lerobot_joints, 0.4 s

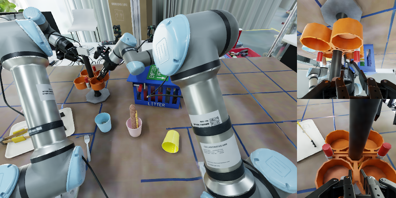R joints 116 -51 81 -150 -58 -46, 599 234 150, 11 66 -75, 99 -17 1, 22. L joints -70 -137 -48 -134 53 328, 667 308 228, -37 -77 -52, 92 -40 -6, 32. Camera -144 -25 651, 73 -3 -68, -6 -100 -2
{"right_j1.pos": 116.5, "right_j2.pos": -50.6, "right_j3.pos": 81.4, "right_j4.pos": -150.4, "right_j5.pos": -57.8, "right_j6.pos": -46.5, "right_grip.pos": 26, "left_j1.pos": -70.0, "left_j2.pos": -136.6, "left_j3.pos": -47.9, "left_j4.pos": -134.4, "left_j5.pos": 53.0, "left_j6.pos": 328.3, "left_grip.pos": 38}

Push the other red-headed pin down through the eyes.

{"right_j1.pos": 116.5, "right_j2.pos": -50.6, "right_j3.pos": 81.4, "right_j4.pos": -150.4, "right_j5.pos": -57.8, "right_j6.pos": -46.5, "right_grip.pos": 0, "left_j1.pos": -62.5, "left_j2.pos": -134.2, "left_j3.pos": -54.5, "left_j4.pos": -146.0, "left_j5.pos": 44.3, "left_j6.pos": 323.1, "left_grip.pos": 38}
